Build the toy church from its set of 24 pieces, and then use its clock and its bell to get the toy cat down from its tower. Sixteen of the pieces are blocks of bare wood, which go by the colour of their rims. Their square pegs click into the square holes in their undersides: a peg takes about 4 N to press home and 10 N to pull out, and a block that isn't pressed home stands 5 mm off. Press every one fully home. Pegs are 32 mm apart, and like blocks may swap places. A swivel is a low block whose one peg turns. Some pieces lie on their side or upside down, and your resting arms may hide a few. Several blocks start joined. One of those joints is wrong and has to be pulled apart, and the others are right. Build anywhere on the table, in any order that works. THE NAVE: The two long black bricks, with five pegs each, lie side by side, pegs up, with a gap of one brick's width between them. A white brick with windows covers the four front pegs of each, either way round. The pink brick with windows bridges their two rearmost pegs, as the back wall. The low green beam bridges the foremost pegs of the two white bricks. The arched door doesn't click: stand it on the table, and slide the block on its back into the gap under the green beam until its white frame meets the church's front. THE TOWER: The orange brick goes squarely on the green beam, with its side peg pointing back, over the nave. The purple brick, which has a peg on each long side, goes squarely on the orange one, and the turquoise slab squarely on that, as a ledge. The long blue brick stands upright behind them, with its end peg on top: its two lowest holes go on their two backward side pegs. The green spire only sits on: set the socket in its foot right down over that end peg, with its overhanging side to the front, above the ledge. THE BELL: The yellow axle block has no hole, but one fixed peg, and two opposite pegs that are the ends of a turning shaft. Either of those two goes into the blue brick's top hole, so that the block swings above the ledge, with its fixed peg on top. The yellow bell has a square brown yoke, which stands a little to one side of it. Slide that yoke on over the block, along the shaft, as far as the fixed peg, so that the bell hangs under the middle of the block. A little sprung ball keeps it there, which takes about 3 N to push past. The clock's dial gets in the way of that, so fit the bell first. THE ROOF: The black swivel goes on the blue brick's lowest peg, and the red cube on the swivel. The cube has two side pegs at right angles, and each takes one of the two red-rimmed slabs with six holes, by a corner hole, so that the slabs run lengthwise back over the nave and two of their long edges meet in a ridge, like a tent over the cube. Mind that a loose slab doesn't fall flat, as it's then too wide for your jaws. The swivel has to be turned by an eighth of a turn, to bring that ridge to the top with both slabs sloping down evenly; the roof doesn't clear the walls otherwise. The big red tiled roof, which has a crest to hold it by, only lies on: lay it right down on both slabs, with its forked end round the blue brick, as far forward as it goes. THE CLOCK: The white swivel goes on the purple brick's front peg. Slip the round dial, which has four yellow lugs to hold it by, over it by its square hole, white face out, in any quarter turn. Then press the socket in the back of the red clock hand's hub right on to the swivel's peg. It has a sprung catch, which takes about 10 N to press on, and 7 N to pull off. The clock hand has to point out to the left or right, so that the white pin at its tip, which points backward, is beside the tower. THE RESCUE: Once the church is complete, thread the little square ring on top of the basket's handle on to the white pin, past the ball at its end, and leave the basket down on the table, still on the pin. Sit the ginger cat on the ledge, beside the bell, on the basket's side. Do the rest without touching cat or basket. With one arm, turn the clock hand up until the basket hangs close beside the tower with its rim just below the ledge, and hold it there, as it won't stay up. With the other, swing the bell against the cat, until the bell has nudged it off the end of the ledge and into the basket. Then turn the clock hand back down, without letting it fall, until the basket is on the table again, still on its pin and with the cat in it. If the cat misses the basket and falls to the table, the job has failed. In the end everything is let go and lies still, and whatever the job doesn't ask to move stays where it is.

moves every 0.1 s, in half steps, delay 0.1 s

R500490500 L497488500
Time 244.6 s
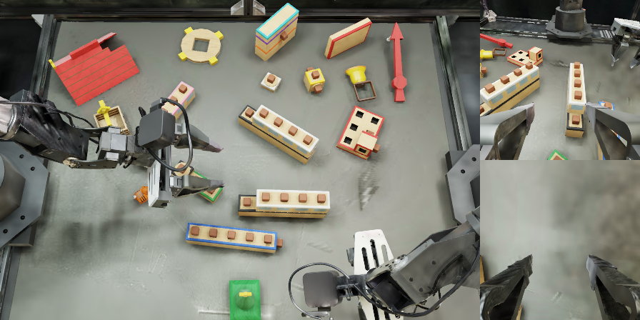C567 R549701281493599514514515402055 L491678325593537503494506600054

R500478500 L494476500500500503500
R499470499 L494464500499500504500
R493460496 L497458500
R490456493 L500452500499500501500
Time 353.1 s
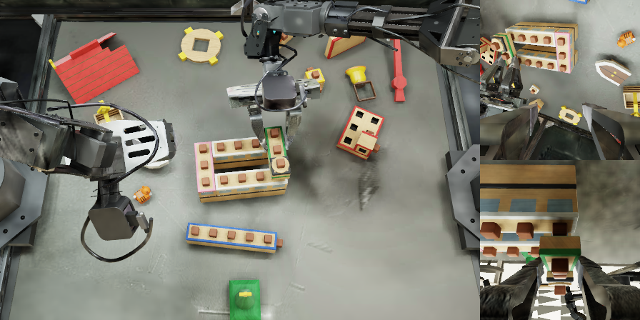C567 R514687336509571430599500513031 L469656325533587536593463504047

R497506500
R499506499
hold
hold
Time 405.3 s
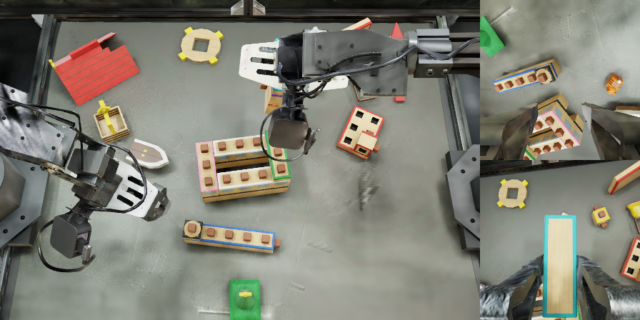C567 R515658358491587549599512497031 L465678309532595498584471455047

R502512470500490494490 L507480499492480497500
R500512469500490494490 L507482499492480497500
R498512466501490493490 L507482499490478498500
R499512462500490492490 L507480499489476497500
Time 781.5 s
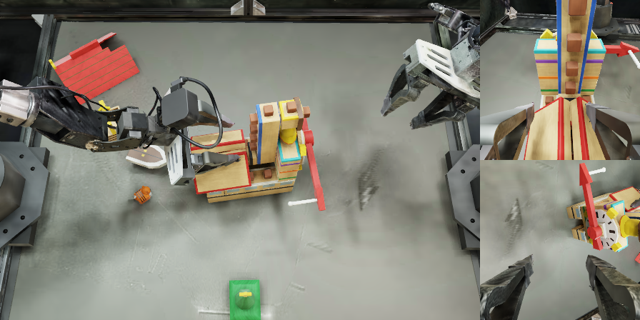C567 R557657336453587489412454512053 L497678337590542514484500599055

L497508500
L500504494500500500500
L500500492
L502498487
L502494484
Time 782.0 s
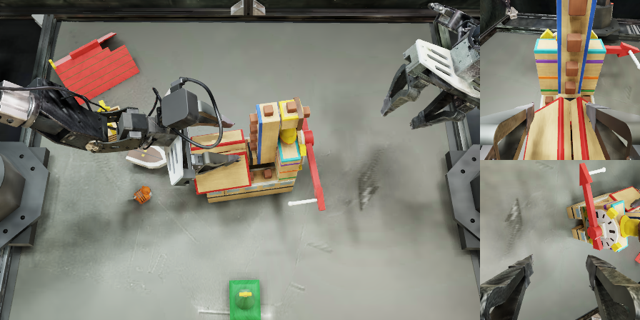C567 R557657336453587489412454512053 L497678337590541515484500599055

L503490480
L504482479
L506476477
L507476479501506496500
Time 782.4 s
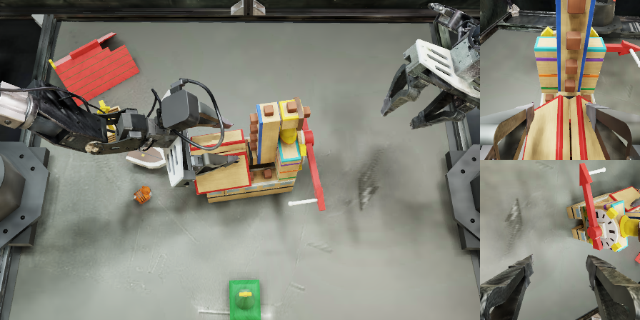C567 R557657336453587489412454512053 L496678336589543516482499598055

L509480480501506496500
L509480483500504494500
L510478482500504494500
L509478483500504494500
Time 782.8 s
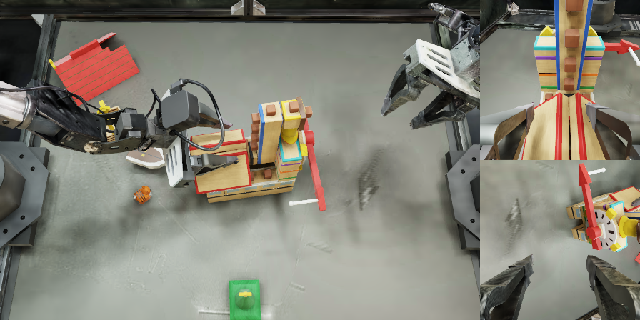C567 R557657336453587489412454512053 L496678336588544516482499598055

L510478482500504494500
L510482485500504494500
L507486487
L503492494
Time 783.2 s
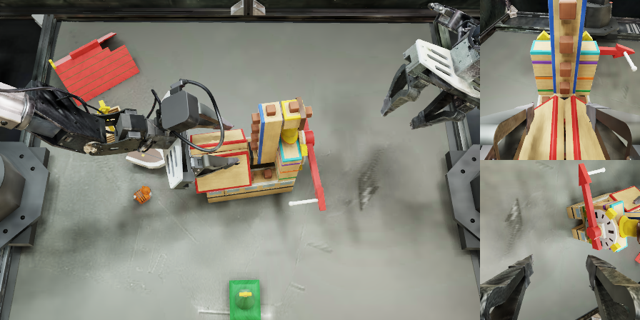C567 R557657336453587489412454512053 L497677335589543515483499599055

L503494497
hold
hold
hold
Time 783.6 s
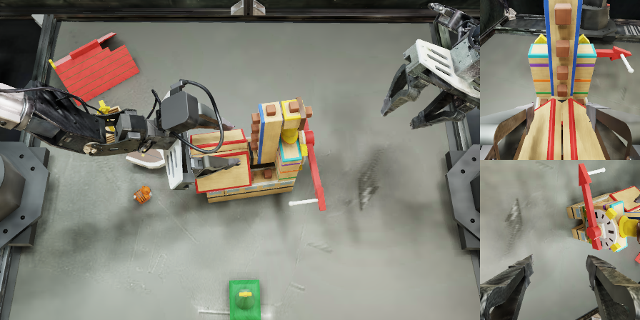C567 R557657336453587489412454512053 L497676334590542515484499599055

hold
L491474506501500499500
L486452511503500494500
L473440524506498497500
L461444535508498503500
L449480547511498517500
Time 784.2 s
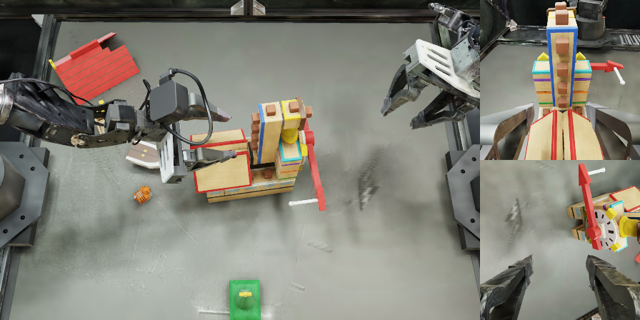C567 R557657336453587489412454512054 L495666335591539514485498599055

L440516553512498530500
L439538549512502536500
L439544540509504538500
L435544533508508537500
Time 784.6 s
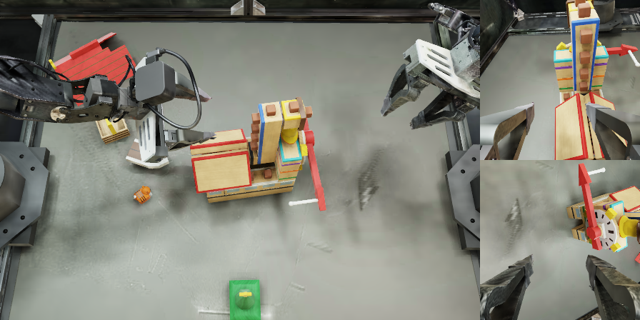C567 R557657336453587489412454512054 L486666342585550517487488598055

L432542527505510537500
L432546522500510534500
L432550516497510534500
L428560509494512537500
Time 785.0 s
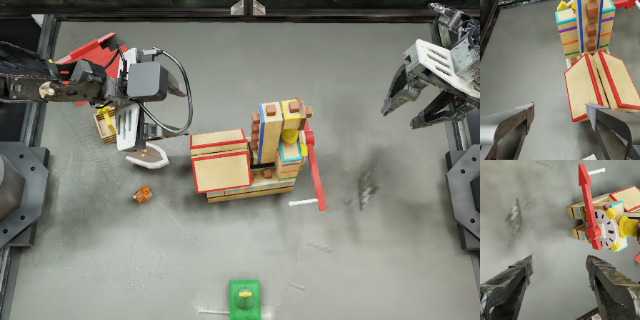C567 R557657336453587489412454512054 L476671346574566514499480598055

L425566506494516540500
L445550504494510528500
L442550498493512527500
L435556491490516530500
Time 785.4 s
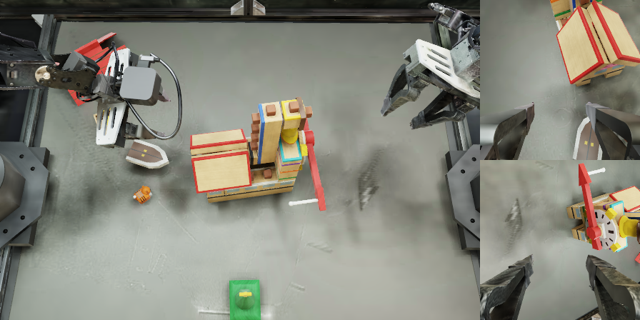C567 R557657336453587489412454512054 L466679347562578507511482598055

L445546495490512524500
L446540491487510521500
L446540485487514521500
L451538484486512520500
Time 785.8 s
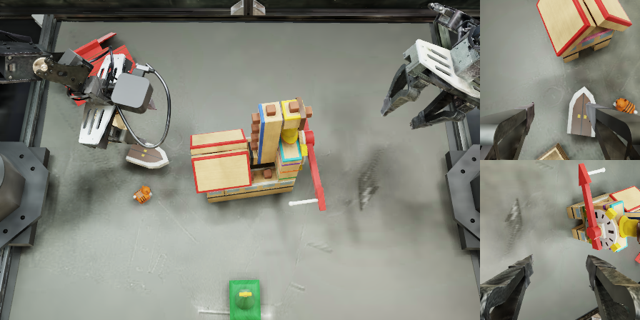C567 R557657336453587489412454512054 L458684346553585499523487597055

L459538484487510515500
L466536485487508513500
L472534486487506513500
L476530487489504511500
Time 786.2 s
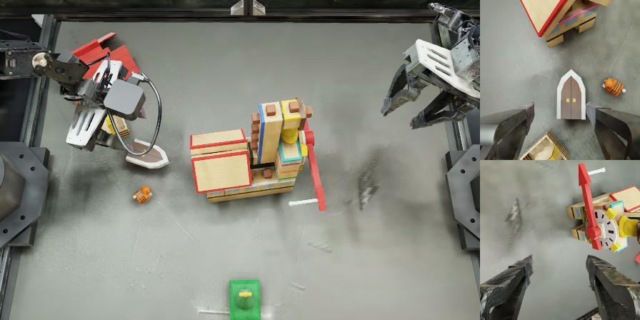C567 R557657336453587489412454512054 L453688344546588492531493595055

L483530488491502508500
L487530490493500507500
L490532493493498507500
L492532491494500506500
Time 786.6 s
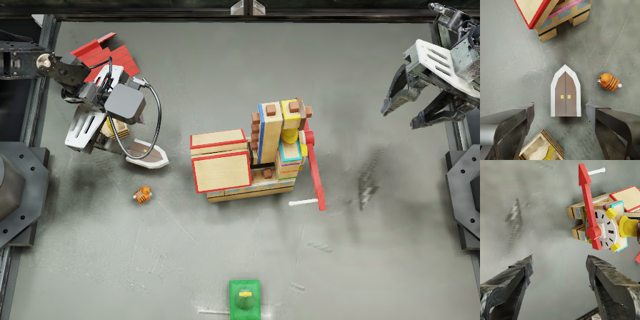C567 R557657336453587489412454512054 L452690343544589489533496594055

L492528491494500506500
L490522490494500506500
L490516493494500506500
L490516490496500504500
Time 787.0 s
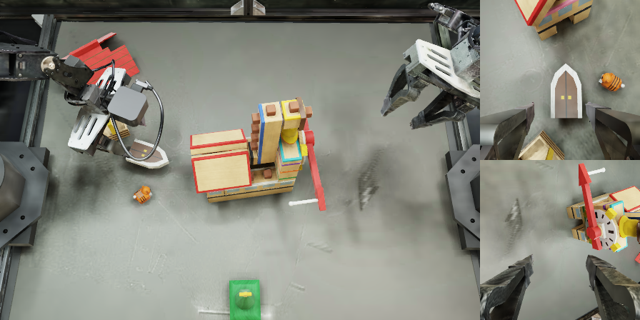C567 R557657336453587489412454512054 L452692343544589489532496595055

L490514490496500504500
L490514490494500506500
L492512494
L496506496
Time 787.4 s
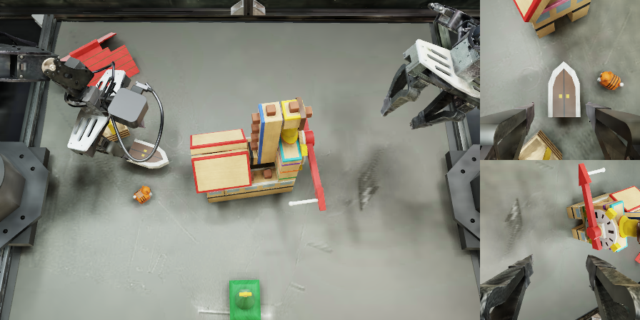C567 R557657336453587489412454512054 L451693342542590487532498595055

L497504497
hold
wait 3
L504510499
L509520497
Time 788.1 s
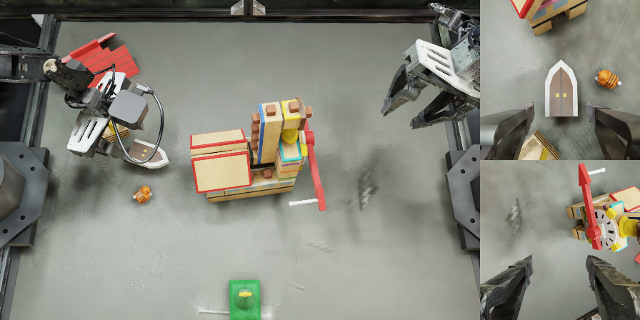C567 R557657336453587489412454512054 L451694342542590486532499595055

L511524497
L510522496
L510520496
L511520494
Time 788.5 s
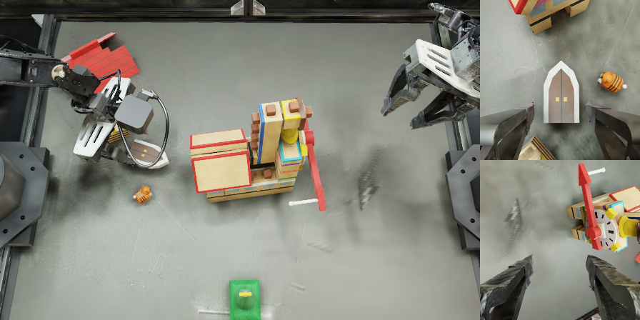C567 R557657336453587489412454512054 L452698341541590486532500595055

L511518494
L510516496
L509512497
L509512497
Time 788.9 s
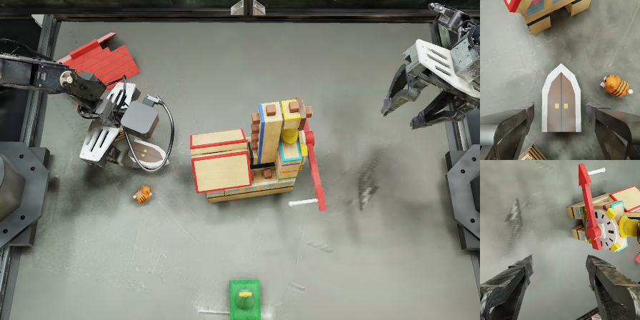C567 R557657336453587489412454512054 L454701341541590486532500595055

L507512496
L509512497
L506506497
L503502497
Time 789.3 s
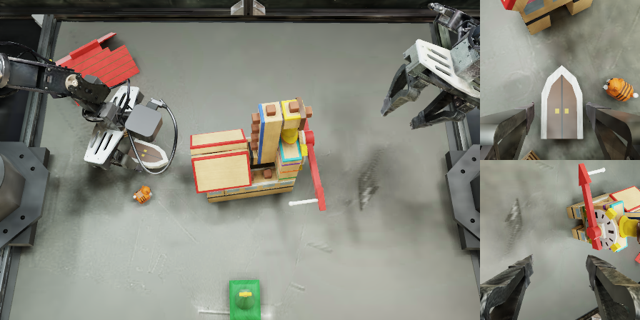C567 R557657336453587489412454512054 L455704341541590486532500595055

hold
hold
hold
hold
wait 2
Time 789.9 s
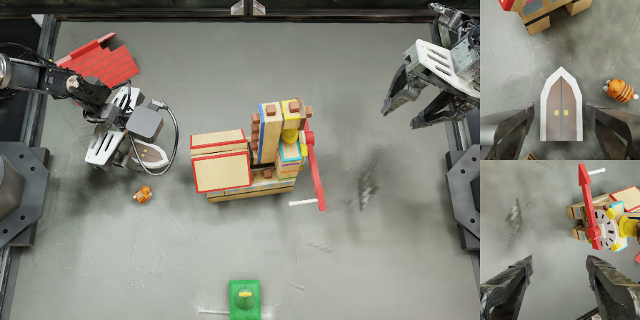C567 R557657336453587489412454512054 L455704340541590486532500595055

hold
hold
L501500501500500497460
L501500501500500497460
L500500503500500500460
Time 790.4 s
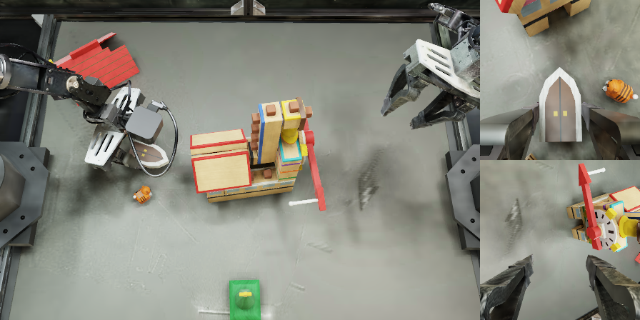C567 R557657336453587489412454512054 L455704340542590486533499594043

L499500501499498501460
L499500501500500500460
hold
hold
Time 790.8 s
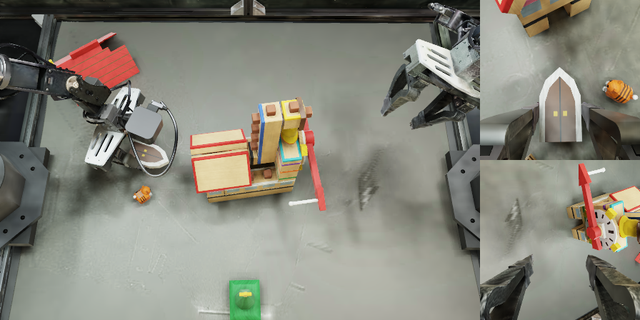C567 R557657336453587489412454512054 L455704340542590486533499594043

hold
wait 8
R493498507496508501500 L503488503
R487496513491516503500 L508478506501498496490
R487496513491516503500 L514474506
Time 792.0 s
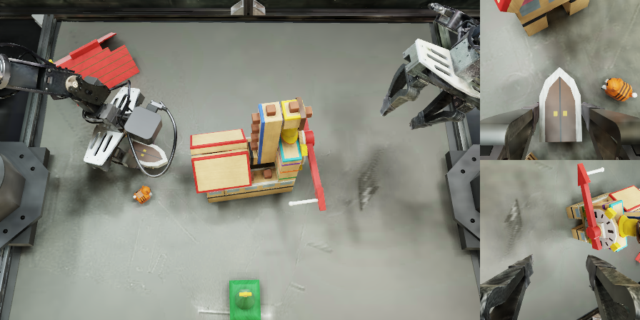C567 R557657336452587489412454515054 L455703340542590486534499594043

R487494515493516501500 L515468507503498494490
R487492515493516501500 L515464507
R486492517494516503500 L516458504
R487492515494514503500 L514466503
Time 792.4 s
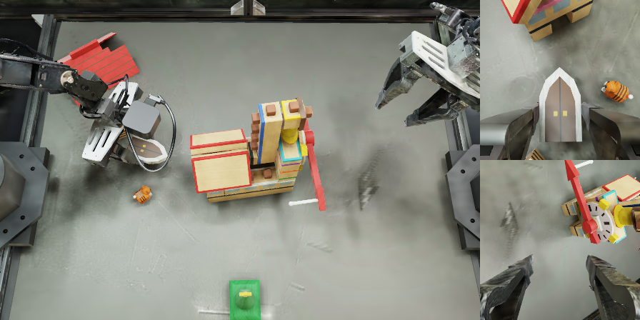C567 R555657338451586489415455526054 L455699341543589487533498595043

R487492513496512501500 L515466507
R489492514494512503500 L515464513
R489492514494512503500 L515460519501498496490
R489492514496514504500 L515460521
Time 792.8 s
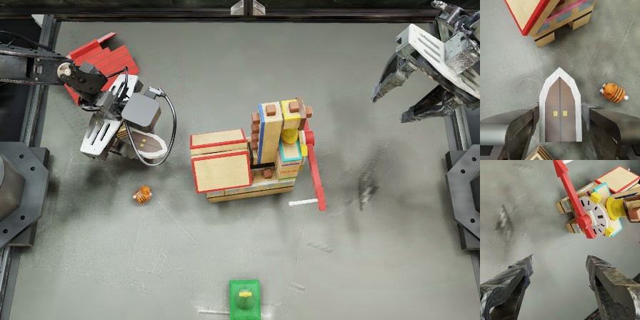C567 R553656340450586490417455533054 L456695342543589487533498594043

R491494511497510503500 L513470516500496497490
R491494511499508501500 L515480521500494497490
R491494511497508500500 L517486528501494499490
R490492513497510503500 L519488537501492499490
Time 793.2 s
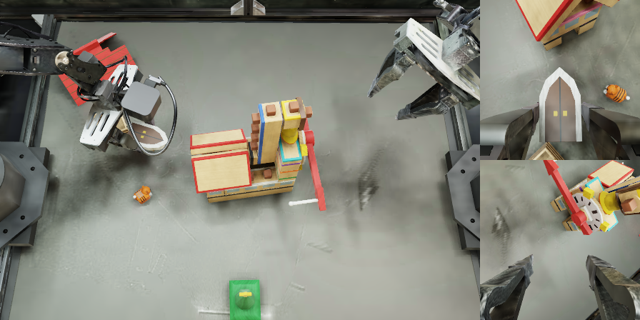C567 R552656341448585491420455540054 L457691344544589487532498595043

R491494511497510503500 L518492538500492500490
R493494513496510501500 L518492538499492499490
R493494513496510501500 L517494534499492499490
R493494513497508503500 L519494534500492497490
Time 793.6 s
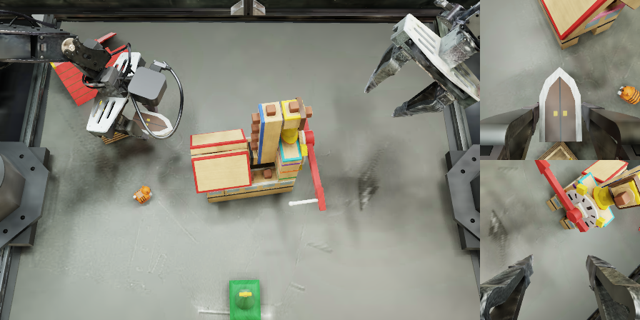C567 R551655342447585492422456545054 L458691350544589489527498596043

R491494511497508503500 L521494533
R491492511497510503500 L524494536501494499490
R491492511497508503500 L522496537501492499490
R494492511497508503500 L522496534500494500490
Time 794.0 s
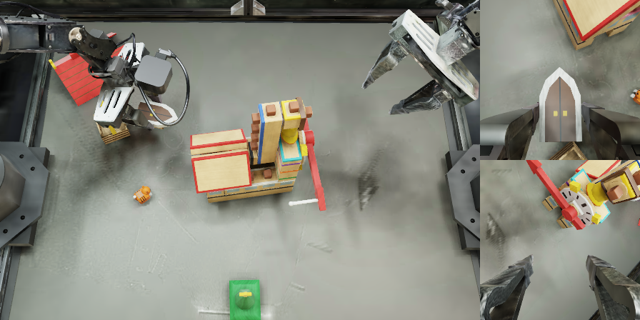C567 R550655343446584492425457550054 L460691355544589490524499597043

R494494511496508501500 L522496537499492499490
R494492511497510503500 L522496537499492499490
R493494513499508501500 L525496534500492497490
R491492511499508501500 L531494531501494499490
